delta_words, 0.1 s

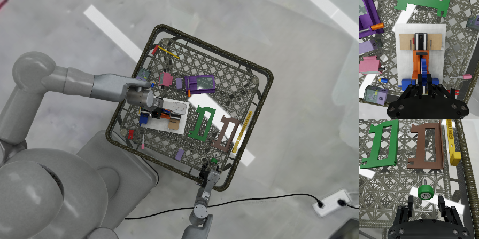R 149 1454 -75, 30 61 74, 93 0 -38, 44. L -77 1315 173, 25 97 -5, -19 0 -98, 8. Camera 1491, 0 99 10, 100 0 0

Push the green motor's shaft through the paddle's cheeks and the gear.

R right 3 down 5 away 7 tipaway 0 close 1 L right 0 close 8
